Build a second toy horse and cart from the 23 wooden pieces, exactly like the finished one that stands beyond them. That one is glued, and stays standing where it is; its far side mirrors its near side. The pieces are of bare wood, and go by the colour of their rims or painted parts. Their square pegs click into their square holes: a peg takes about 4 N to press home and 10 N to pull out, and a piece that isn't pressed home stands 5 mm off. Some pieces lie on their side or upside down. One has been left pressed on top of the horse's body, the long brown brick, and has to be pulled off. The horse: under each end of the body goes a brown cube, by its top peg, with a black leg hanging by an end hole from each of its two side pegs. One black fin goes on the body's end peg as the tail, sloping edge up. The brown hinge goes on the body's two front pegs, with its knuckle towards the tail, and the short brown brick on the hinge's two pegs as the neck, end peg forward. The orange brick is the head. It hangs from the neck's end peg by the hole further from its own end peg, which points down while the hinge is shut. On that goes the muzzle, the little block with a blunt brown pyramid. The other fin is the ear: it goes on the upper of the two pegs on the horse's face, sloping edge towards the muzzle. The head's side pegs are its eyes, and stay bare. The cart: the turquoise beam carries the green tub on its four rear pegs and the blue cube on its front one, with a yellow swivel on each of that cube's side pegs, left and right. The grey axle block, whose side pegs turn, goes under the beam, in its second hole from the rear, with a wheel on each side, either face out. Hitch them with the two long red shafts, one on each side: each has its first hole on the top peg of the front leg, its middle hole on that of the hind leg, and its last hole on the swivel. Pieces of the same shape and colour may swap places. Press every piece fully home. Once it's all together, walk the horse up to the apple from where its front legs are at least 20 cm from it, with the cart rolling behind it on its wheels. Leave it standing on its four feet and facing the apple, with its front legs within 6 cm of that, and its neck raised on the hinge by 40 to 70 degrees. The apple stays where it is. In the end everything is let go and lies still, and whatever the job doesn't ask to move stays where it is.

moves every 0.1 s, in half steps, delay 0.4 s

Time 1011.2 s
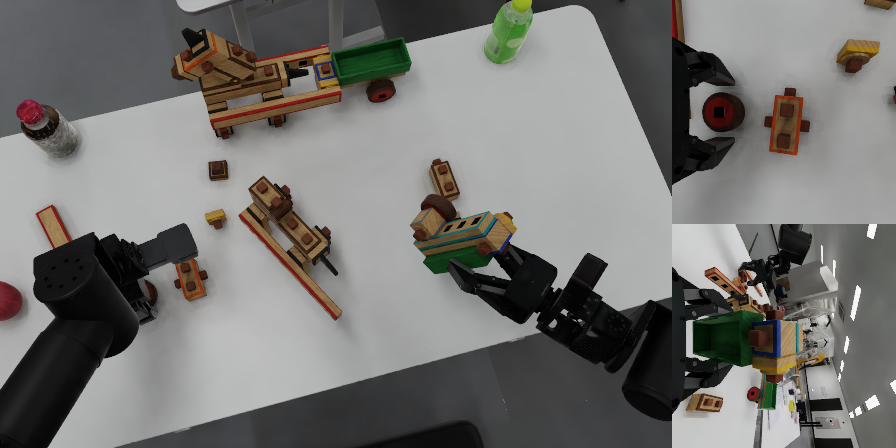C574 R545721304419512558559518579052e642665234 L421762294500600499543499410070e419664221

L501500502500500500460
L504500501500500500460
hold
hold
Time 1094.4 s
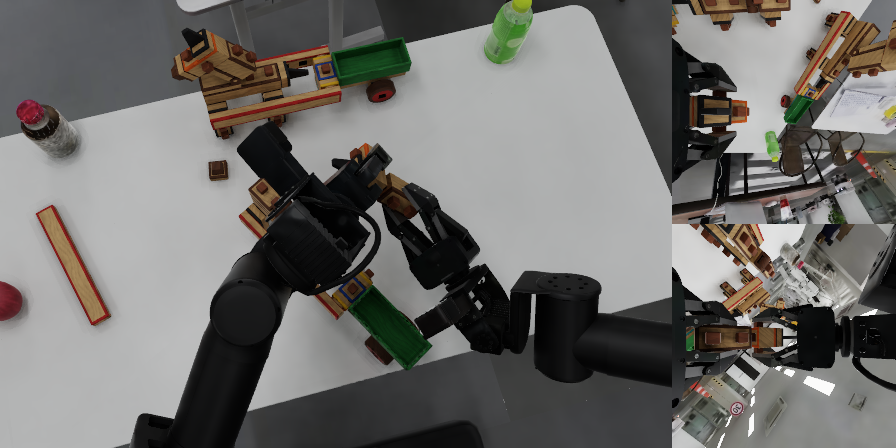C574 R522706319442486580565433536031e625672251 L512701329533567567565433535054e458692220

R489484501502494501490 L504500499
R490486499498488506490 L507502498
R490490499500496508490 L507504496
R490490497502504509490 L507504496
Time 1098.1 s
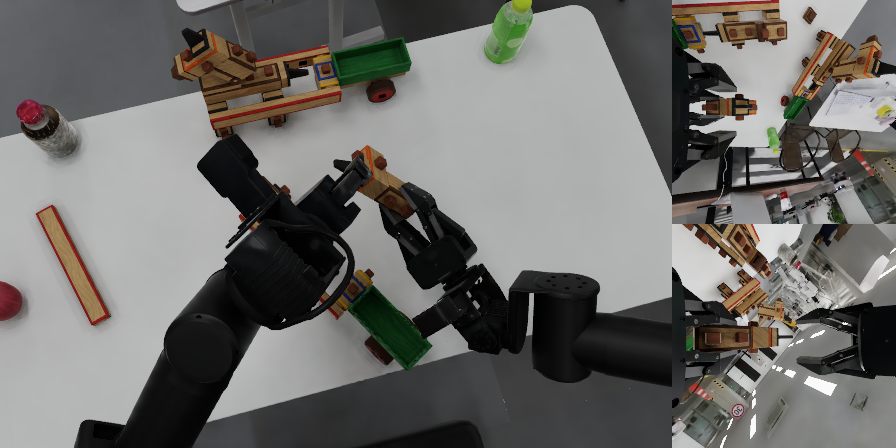C574 R521705319441486580566435538031e625672251 L504684317533567567565433535052e444688218

R512502501486492515490 L454524527509494513500
R508504500484492514490 L455544530510494517500
R510502501486492515490 L454558527508494517500
R508502500491494510490 L474544514504498509500
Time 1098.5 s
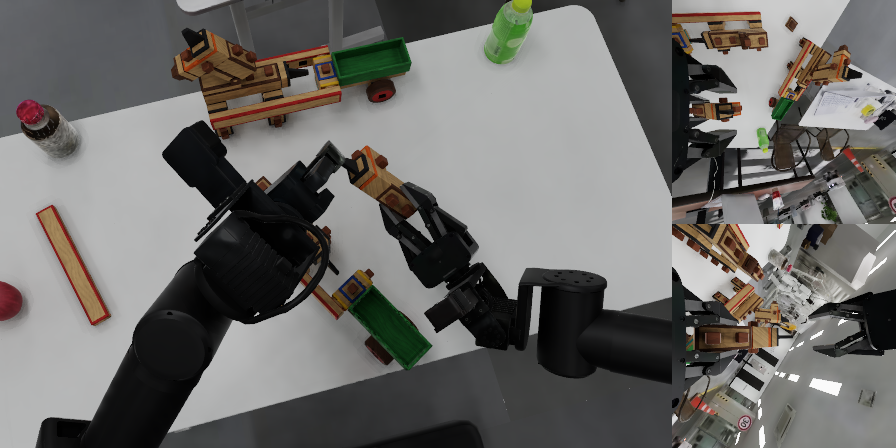C574 R521705319438488578569444546031e626671250 L495679321528565571567434534050e437683219

R508504502489494510490 L468546510505500514500
R508502500486492515490 L459550516510500519500
R510502501485492517490 L448564516507498520500
R508504500489496510490 L471548507503500513500
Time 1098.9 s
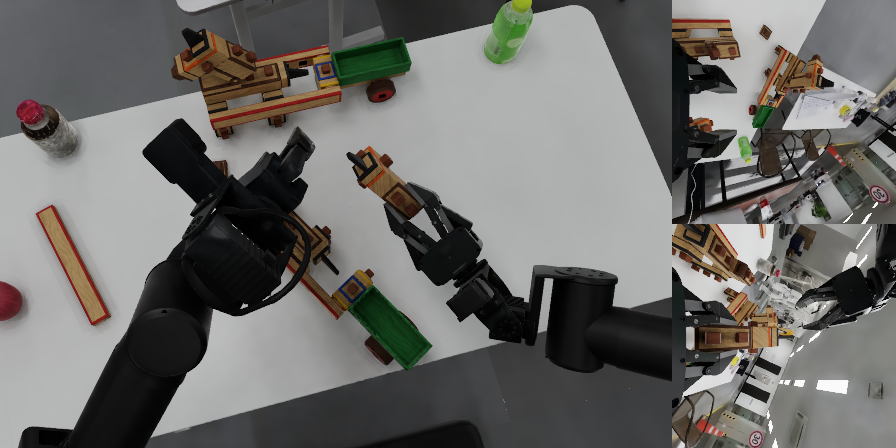C574 R522705319435489575571458556031e627671249 L485685328517560578572438532050e433682216

R508502500489494510490 L468548504502502515500
R506498500486490515490 L457552507507504520500
R512502503483492516490 L447564505506502524500
R510502501483492518490 L452566500504506524500
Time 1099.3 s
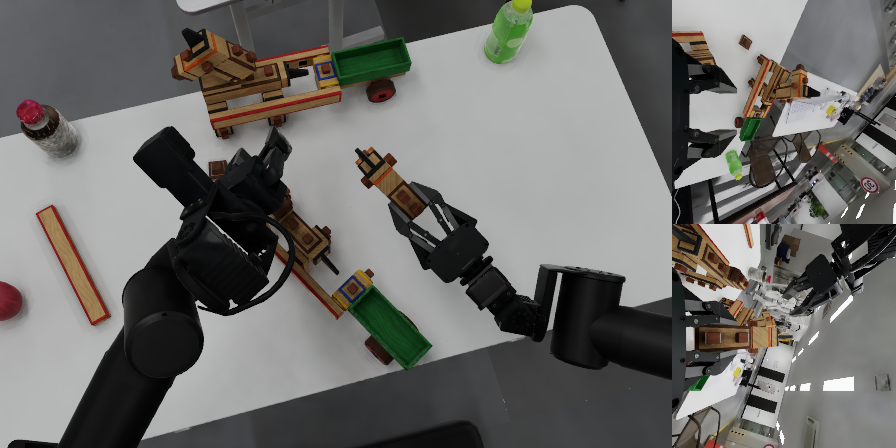C574 R523705319432490573572470563031e627672249 L476692332509556583579445528050e430682213

R509502498483490518490 L452568496504510524500
R507502498485490517490 L452564494502508523500
R509502498485490517490 L455566488500508523500
R509502498481490518490 L456566486500512525500
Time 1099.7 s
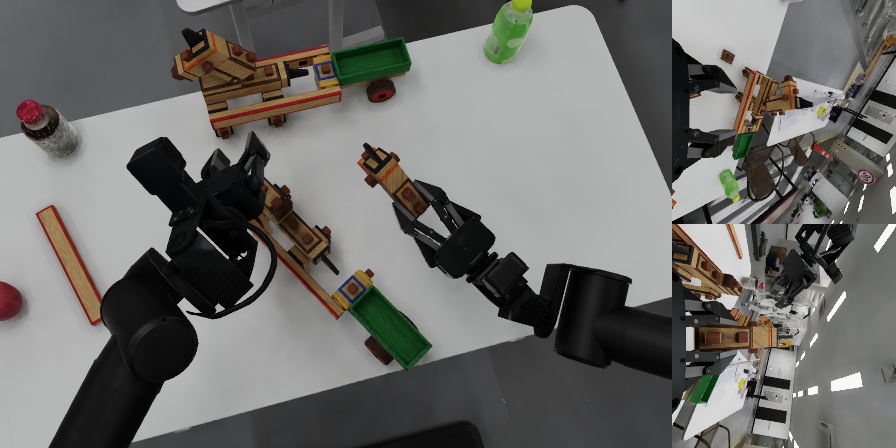C574 R524705319429490569570484570031e627672248 L468699334504550586586455522050e427681210

R509502498484492514490 L456562485498510522500
R507500496485490517490e502510486 L460562479496512522500
R509502496483490518490e502510486 L459566475496514524500
R510502501483492516490 L458562477494512521500
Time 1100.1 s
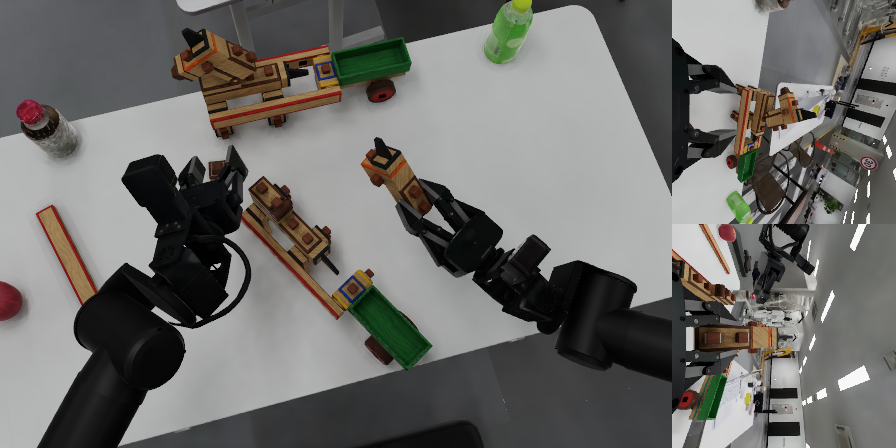C574 R526705319424489564564505576031e627673247 L457710333502546589595472513050e422679206

R507500498485492517490 L471568486494510517500
R509498498485492517490 L477578494494510517500
R507500498485490517490 L481580495494512517500
R506498500485490517490 L496576509495508511500e529524514
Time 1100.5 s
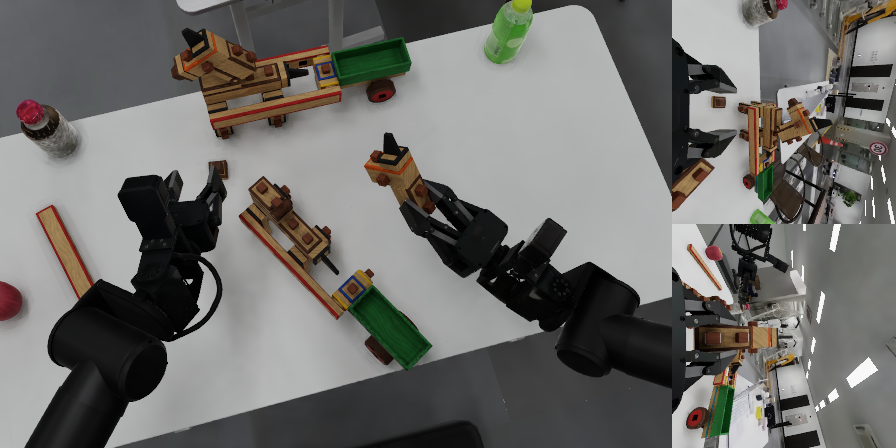C574 R527705319421488560557522579031e628674245 L449720330502547588599488504050e419677203

R508498500485492517490 L507574522e545534526
R509498498486492515490 L516578525
R505500497489494510490 L507556512
R506500500489494510490 L511552515
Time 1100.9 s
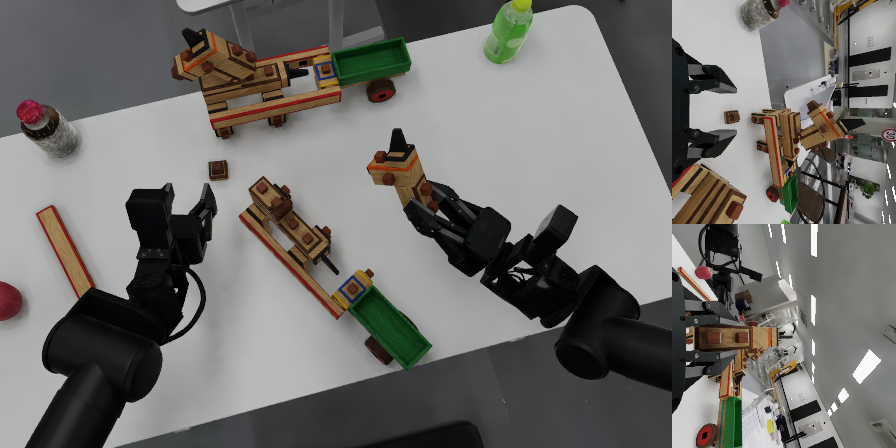C574 R528705319419484556549536580031e628674245 L445732331503549587600498497050e420678204

R506500500489494512490 L512554524
R508500500491494512490 L517558521
R506498500491494510490 L510546517
R506500502494498507490 L506532510
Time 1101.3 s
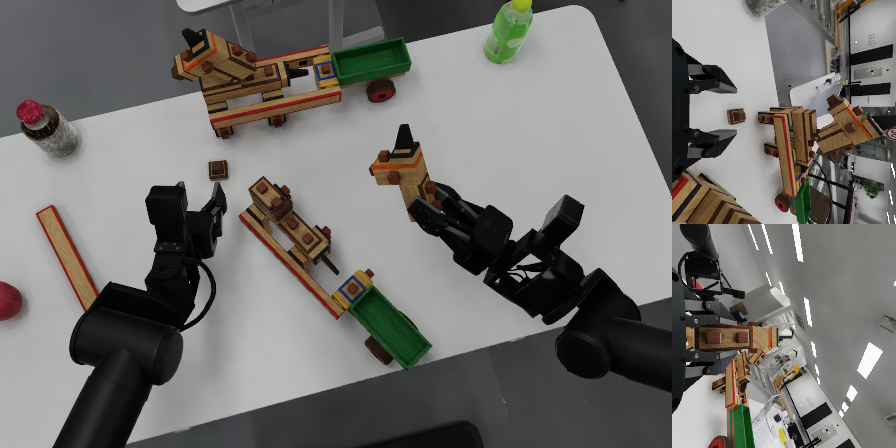C574 R529705318417482553540548578031e628674244 L447743336503549587600499497050e428683209

R508498500486494513490 L505524503
R511500499478488521490 L504518501
R511498499477486525490 L504514499
R512498501477486525490 L503510497
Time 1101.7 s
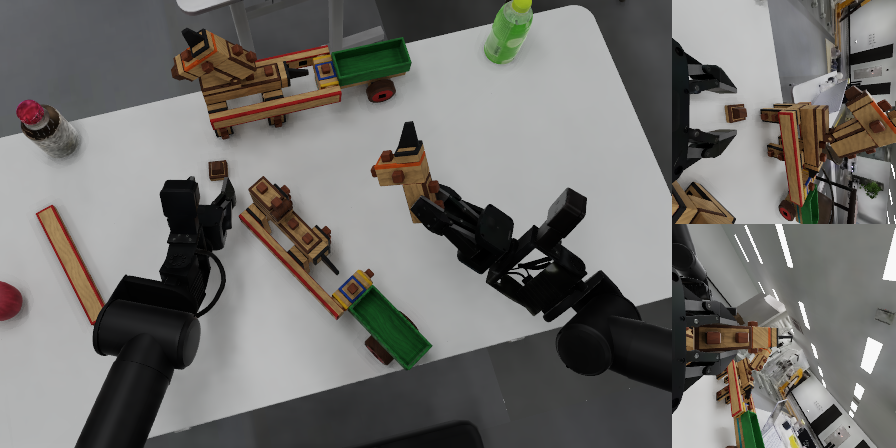C574 R530704318417479551533556576031e628674244 L449751340503549587600499497050e436685215

R514500502477486523490 L503508497
R514500502477488523490 L503508497
R514500504477488525490e500506494 L503508497
R514500504477486525490 L503508495
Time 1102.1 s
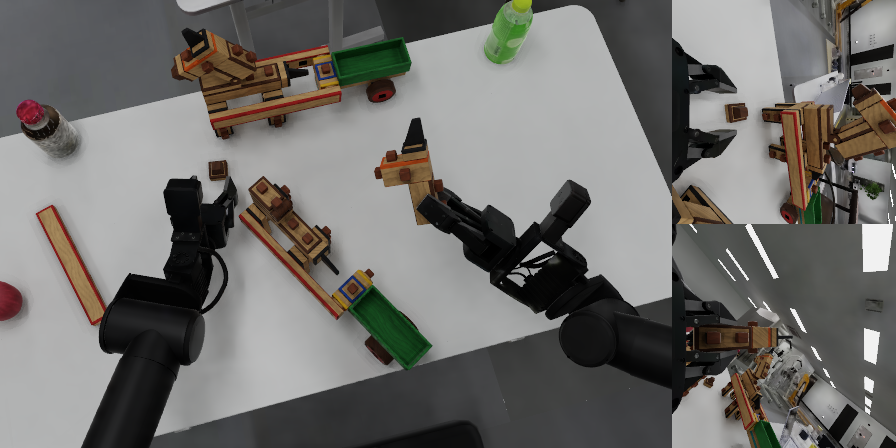C574 R531704318416472546513574566031e629674244 L449753341503550587600499497050e438685217

R514500504475486525490 L501506496
R514500504476486523490 L501504498
R511498505477488523490 L501504498
R511498505477488525490
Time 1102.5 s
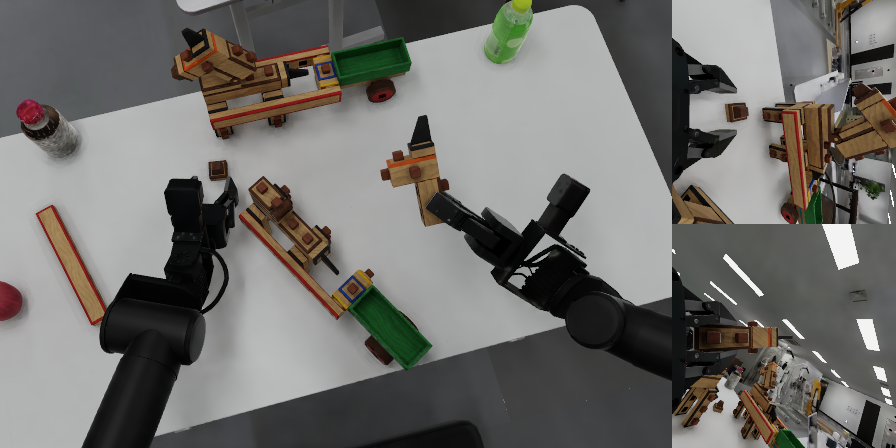C574 R533704318417465543491585552031e629674244 L450753341503550587600499497050e438685217

R512498503477486525490
R513498505477486523490
R507500506486494513490
R503502505
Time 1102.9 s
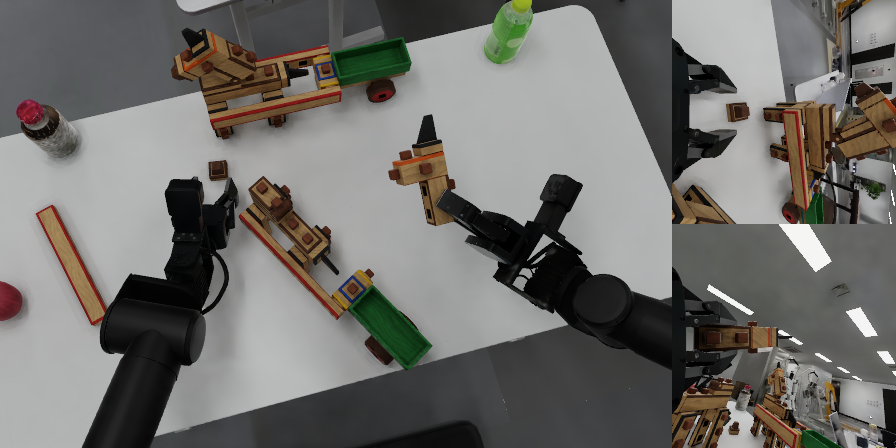C574 R535703317419457541470589533031e627674245 L450754341503550587600499497050e439685217

hold
hold
hold
L501508513
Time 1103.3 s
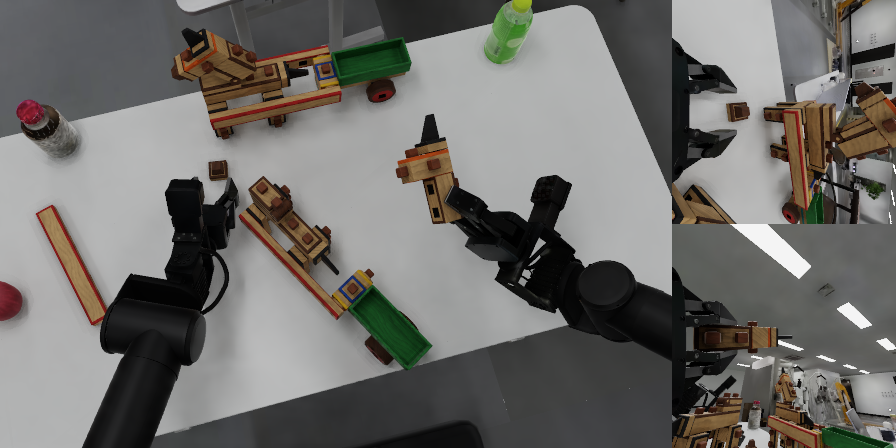C574 R537703318422453541459588522031e626675247 L450754341503550587600499497050e439685218

L500514523
L499508527
L498504524
L497504520
L499502518
L497502518
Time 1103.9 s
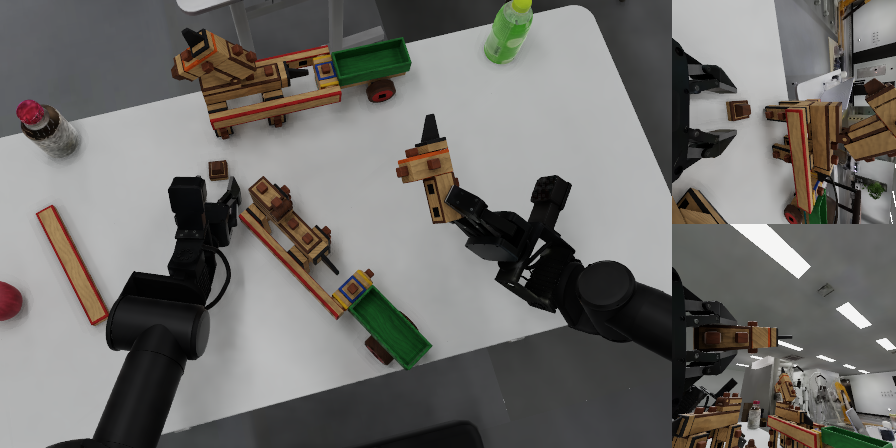C574 R537703318422453541459588522031e626675247 L450757343504551586600498497050e442685221

L497500518
L498500516
L497498512
L498496508501500502460
